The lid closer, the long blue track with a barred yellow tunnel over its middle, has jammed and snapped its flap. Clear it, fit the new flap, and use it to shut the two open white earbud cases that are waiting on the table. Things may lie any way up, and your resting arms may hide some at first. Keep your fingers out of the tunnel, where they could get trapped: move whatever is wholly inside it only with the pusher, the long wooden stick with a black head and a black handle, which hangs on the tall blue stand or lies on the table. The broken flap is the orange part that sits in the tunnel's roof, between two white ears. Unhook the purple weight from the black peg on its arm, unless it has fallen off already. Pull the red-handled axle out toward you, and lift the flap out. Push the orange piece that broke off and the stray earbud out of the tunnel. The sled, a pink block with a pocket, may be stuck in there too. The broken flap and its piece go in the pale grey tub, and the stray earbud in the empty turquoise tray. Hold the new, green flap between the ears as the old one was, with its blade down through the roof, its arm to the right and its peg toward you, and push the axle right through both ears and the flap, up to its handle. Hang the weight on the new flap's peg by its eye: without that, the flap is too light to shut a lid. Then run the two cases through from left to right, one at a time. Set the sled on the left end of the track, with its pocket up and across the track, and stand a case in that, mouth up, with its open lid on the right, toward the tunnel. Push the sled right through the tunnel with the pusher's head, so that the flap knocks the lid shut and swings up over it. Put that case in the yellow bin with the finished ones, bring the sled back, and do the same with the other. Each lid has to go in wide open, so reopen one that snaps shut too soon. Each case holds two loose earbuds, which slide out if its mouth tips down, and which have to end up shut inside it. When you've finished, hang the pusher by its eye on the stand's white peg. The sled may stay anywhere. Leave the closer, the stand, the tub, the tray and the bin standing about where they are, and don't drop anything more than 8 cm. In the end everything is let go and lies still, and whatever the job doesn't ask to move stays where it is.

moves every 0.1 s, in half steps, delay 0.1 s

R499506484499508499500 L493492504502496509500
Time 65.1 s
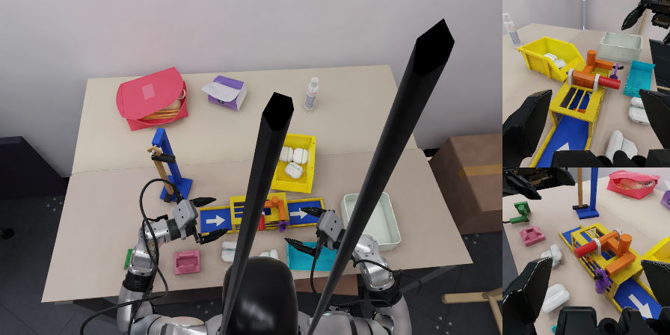C560 R528711331418532547550498587082e575714271 L482714338590519540541497409081e432717281

R500514467497516497500 L486486505505494517500
R498520453497526497500 L474474510510490529500
R494520449499530496500 L468466513514488536500
R493526457499534496494 L463464515518486540500
R493530466497536494494 L461464514518484540500
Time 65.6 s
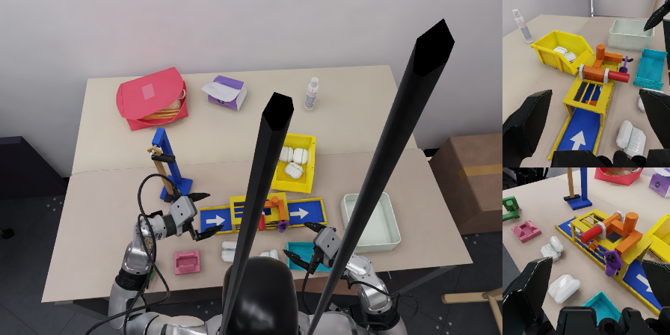C560 R528716323428536559564500577081e574715261 L478710340583532545545510411081e429712282

R492538483496538496482e540416458 L460462515518484540500
R483538491496534498485 L458460517521484540500
R483524508500530508478 L458462520521484540500
R488524511497526506485 L460466518520484539500
R492526512496522504491 L460468518521484538491
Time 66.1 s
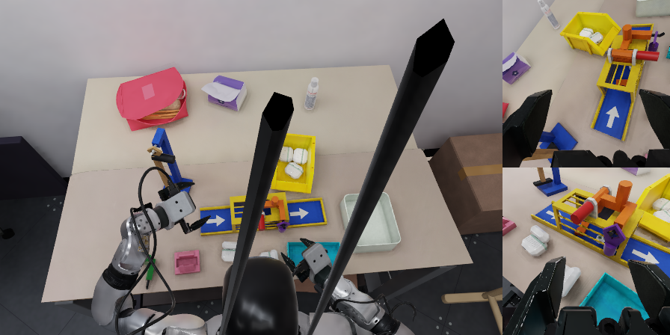C560 R526724321448541575581498558053e578705256 L470702344566547559546537419081e425701283

R494534508493518498500 L460470518521482538491
R497536511493518498488 L461472520524480538489
R498536515493516495488e491526525 L462472521525478536493
R498534515493516495493e490524528 L464478523527476535491
R498534515493514495500 L465478524527476535494
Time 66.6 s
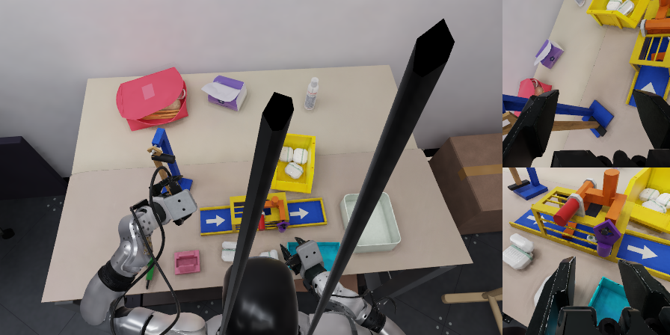C560 R525729325459542581589499545038e575713261 L462697348544551574541561433067e423693283

R497530514493514498500 L465480524527474532491
R495528515494512497500 L465482524527472532494
R497524514497510497500 L466488526526470531492
R498520513497508497500 L469490526526468531494
R498516513497506497500 L469496526524466529492
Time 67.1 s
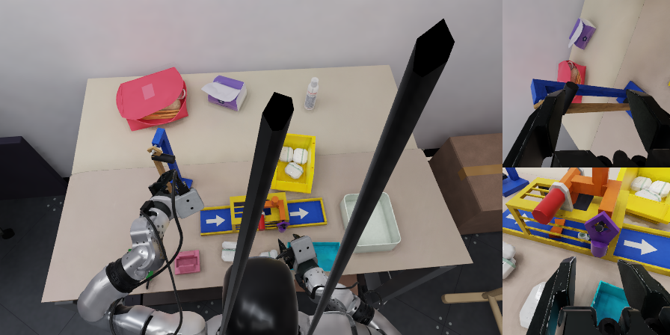C560 R524735330469545584593499535037e572719266 L456693354516542589533583455053e424689285

R497514511499506499500 L472500526524466529494
R497514508 L474502524523464528493
R498510507499504499500e498502513 L474504524523462528495
R497504506e502496514 L472508523522460526495
R494500500 L469508526523464528500
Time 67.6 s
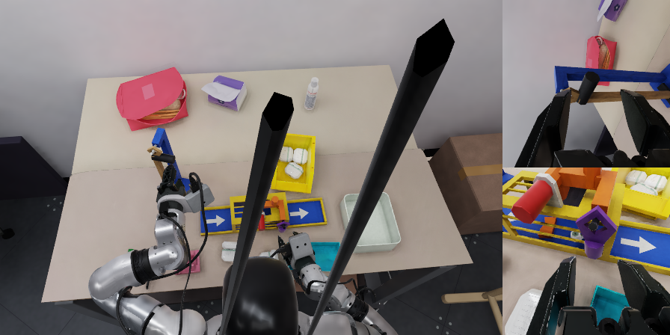C560 R524737332473545585595498532037e570721268 L453693359491529595523594474044e428688293

R495502494 L477504513516470518500
R494498497 L481496515519468518500e542570537
R494498497 L487490515523464519500e552570539
R494498497 L487478512525468521500
R496498496 L486484508523470522500
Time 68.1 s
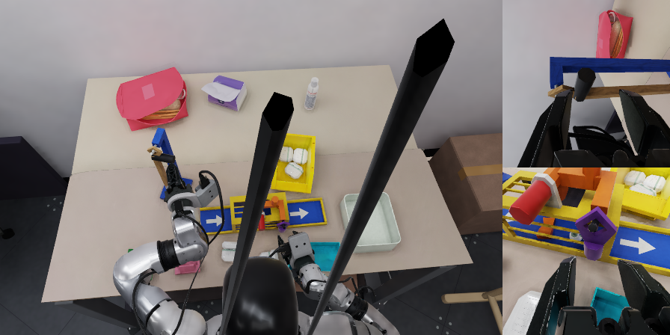C560 R524737332473546585595498531037e571720269 L451697363470519594515598485042e436697301

R497498497 L487490507518476516500e529530514
L494494511516478515500
L490492509514480512500
L490488509515480511500
L493494510515480511500e535536506
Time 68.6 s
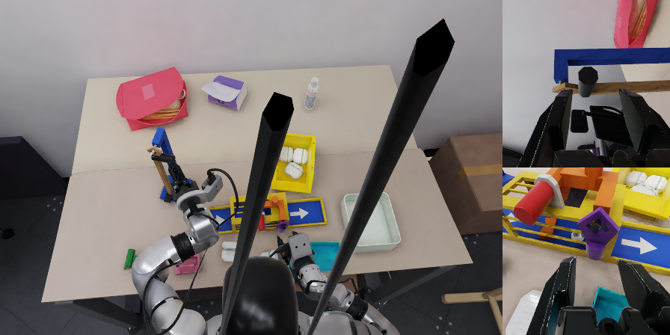C560 R524737332473546585595498532037e571720269 L449698365454507589505600495042e443704304

Re507492507 L493496507512484508500e533538500
Re507492507 L490488504508488506500
L490478501508494503500
L497484500507498502500
L500486500
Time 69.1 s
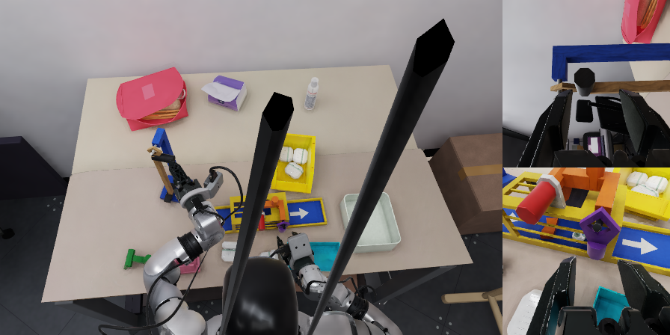C560 R524737332472545585595498532037e572719269 L448699366447501585501600499042e447709304

L500490500
L500492500
L500494500
L500494500
hold
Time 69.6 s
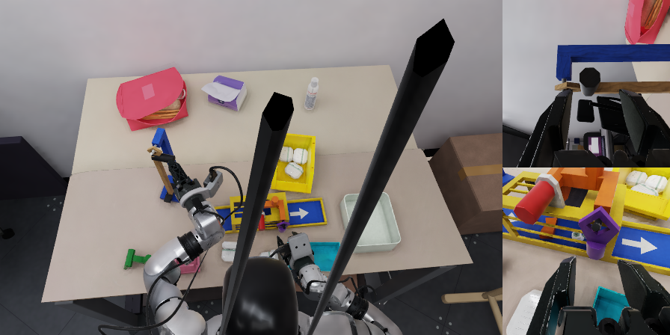C560 R524737332472545585595498532037e572719269 L448698366447500585501600501042e447709304

hold
hold
hold
R495508515500498500500 L496496501500498500500
R489518529501496499500 L493492504500496500500
R487522533 L488492514
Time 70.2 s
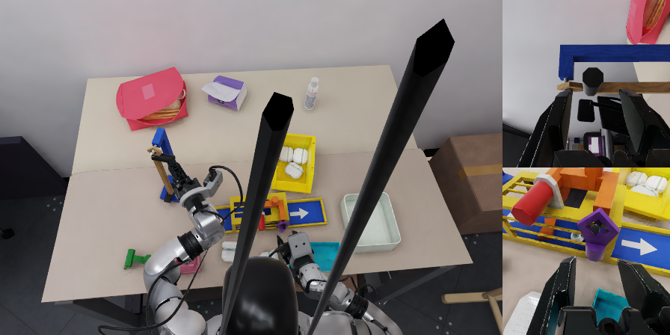C560 R523738334471545584594498533037e571720271 L448696366446499584501600502042e448709304

R490522528 L484498521e507510499
R495514518 L485504525e510514496
R497508511 L483506523
R498502504500500500491 L487502518
R498498504500500500491 L493506510
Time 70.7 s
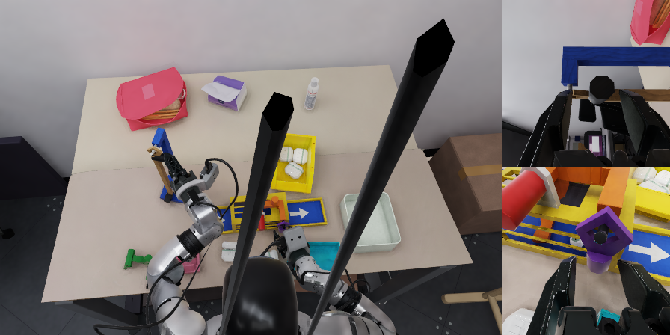C560 R522741338471546584594498533035e569722274 L445696370446498584500600503042e449710305

R499496501501500501475 L498506504497500500487
R499498501501500501479 L500506503497500500487
R499498501503500500488 L501506501499500499492
R499498501500500500488 L501504501
R500498500501500499488
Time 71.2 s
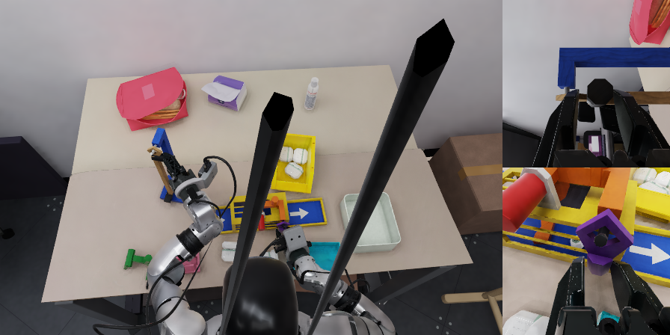C560 R521741338471546584594499533021e569722274 L445696371446499584501600502030e449710305

hold
hold
L500500500500500500480
L500500500500500500480
L500500500500500500489
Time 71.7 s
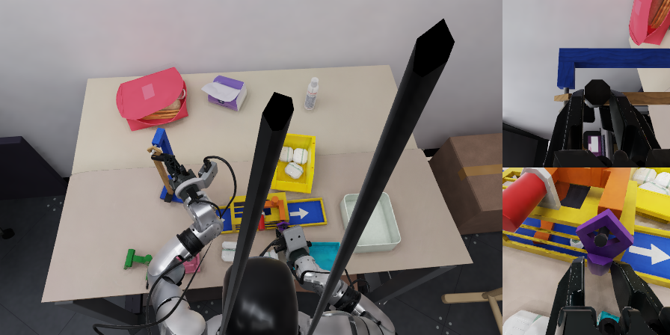C560 R521741338471546584594498534021e568722274 L445696371446499584501600502020e449710305

L500500500500500500490
L500500500500500500490
L500500500500500500490
R501492501
R501482501
R502482490 L497492494
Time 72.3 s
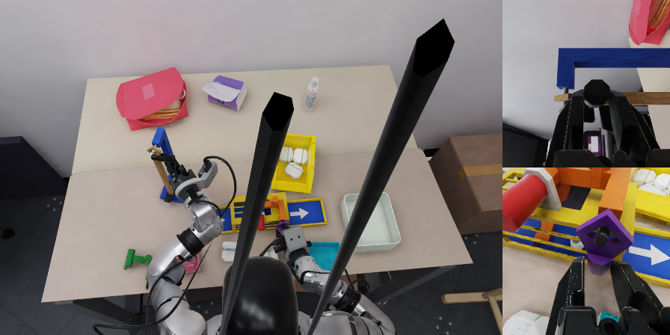C560 R521740338471545584594497533021e569722274 L444696371446499584501600502020e449710305

R502486479 L498484489e497502497
R507482463 L497480479e489502494
R509474456 L494478473
R527466453507496499490 L494478470
R543462455513494499490 L494482470
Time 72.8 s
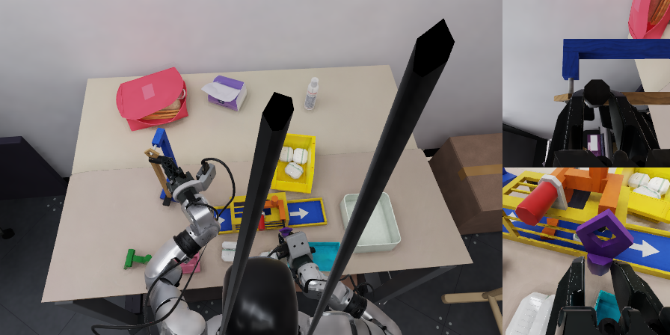C560 R523737331472546584594497533021e572718269 L443695368445501584502600500020e447710304

R539466472516496499490 L498486477
R535450479525494501490 L498490480
R541448471527490500490 L495494480
R551444461530488497490 L492494477e494520484
R531444480530490500490 L495494483504500502490e499518487
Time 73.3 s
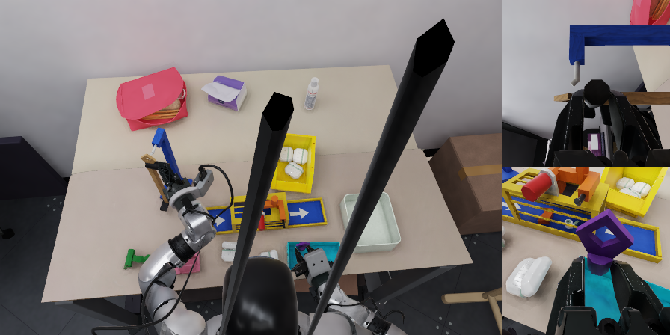C560 R535731320469539586592491538021e578702255 L442693363445500584502600501020e444711301

R533446480530490500490e505432473 L498492486507502499490
R541450471528488498490e498430469 L498488489510504499490
R554452458527488497490 L496492487510504496490
R541452476527492500490 L496494490507504499490e499516487
R546464476523494498490 L495500486510508493490e494522479
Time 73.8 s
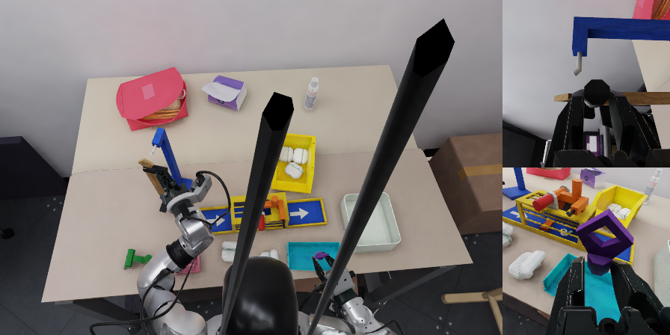C560 R543724313464526589590484541021e578689246 L442693361447498585503600504020e443713299

R558478471516496499490 L492500480514512492490
R578486463513500499490 L490498477520516489490
R577508478503508503490 L490498474523518487490
R581532493491520505490 L490502471523522484490
R568546500484522506490 L493502474520520484490e488530449
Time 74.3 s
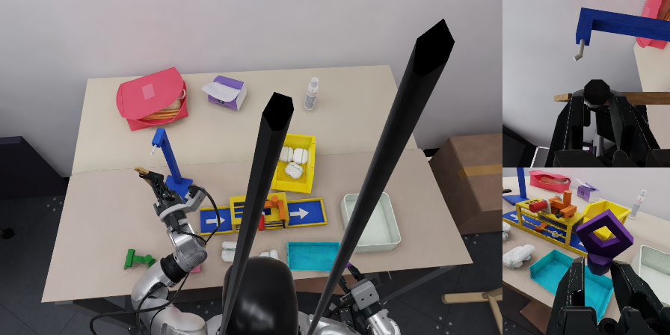C560 R555721308462517591589480542021e576685241 L440694357455491589511598515020e439717291

R561560504476524506490 L490500471522522482490e493536436
R556570511471526507490 L489496467525524480490
R544562509473522506490 L490490471522520485490
R541568512470526506490 L493488471522522482490
R540574514467528506490 L490492468523524481490
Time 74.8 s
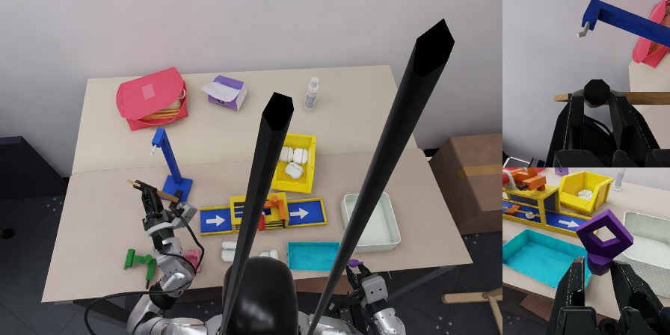C560 R564731311473528592595489531021e577689244 L437696351465484592527593526020e437724277

R535566514470524506490 L493498471518520484490
R531556504473520503490 L491490467521524481490
R525546501479516503490 L489494461522526477490
R525544504480516502490e500514506 L479504454518530470490
R525542504482514501490 L479498454520532468490
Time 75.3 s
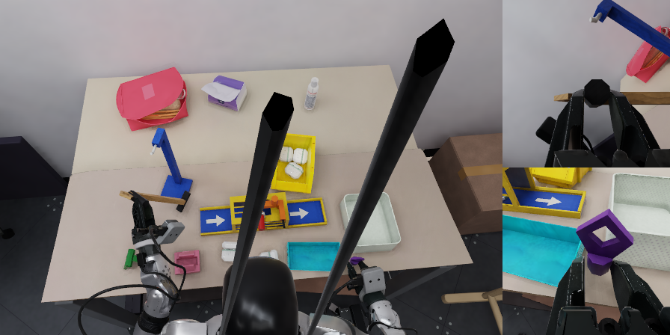C560 R568741315484541590598496520021e579692247 L433698344476478595546583531020e439727261

R523540501484512501490 L476504457511530465490
R520538498487510501490 L475508458507528463490
R516536494490508501490 L475514464497524462490
R514536492492506500490 L473520468490520460490
R513530493494506500490 L475526476483516461490
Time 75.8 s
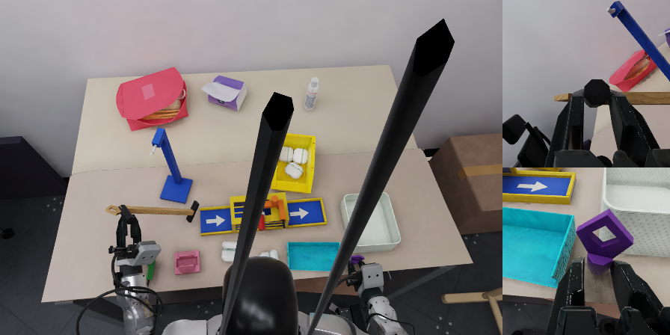C560 R570747316488547588599499514021e579696248 L427701335486479597571566524019e442727249

R512526492494504500490 L475530482476512462490
R510520491494502500490 L478536491472508463490
R509516492 L482536495467504465490
R507512493 L487540501466500466490
R507510493 L491540505463500469490
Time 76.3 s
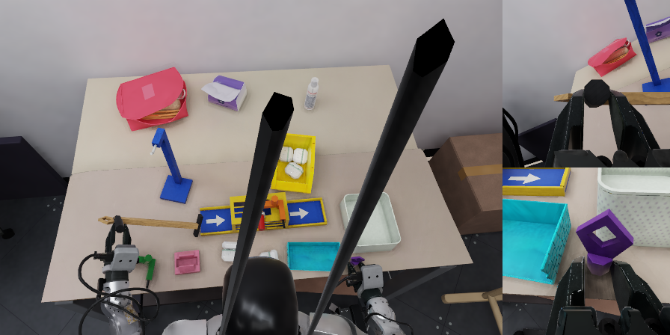C560 R571750316489548587599501512021e578699248 L421707332487500599587547511019e440724248

R507510493 L495542510463498469490
R509510495 L497546511462496470490
R509508495 L499550514462492470490
R506506495 L499552517460492472490
R504504496 L502560520459490473490
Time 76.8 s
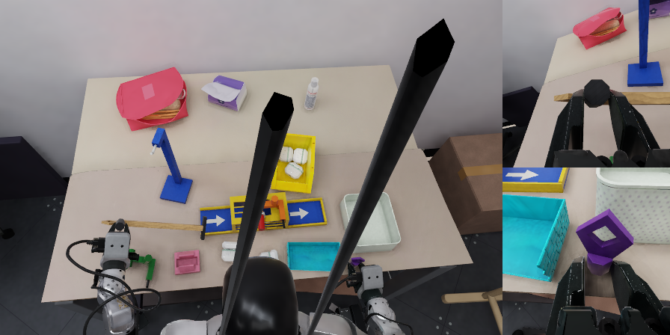C560 R571751316489548587599500512021e578700248 L419714335486526596596529506019e433721255

R504504496 L506568521456490473490
R503504497 L513574526454490474490
R503502497 L516578529454490474490
L519576529458494479490e496486561
L518568522464496484490e497486544
